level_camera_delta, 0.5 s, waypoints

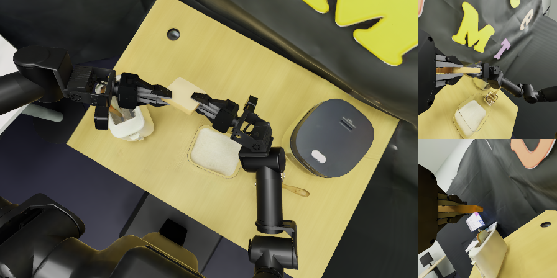R -37 686 169, -88 0 48, -29 80 -53, 14. L -118 655 170, 96 28 -10, -28 80 -53, 15. Camera 1029, 0 100 8, 100 0 0

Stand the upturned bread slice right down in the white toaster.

R500500500500500500518 L500501499499500500497
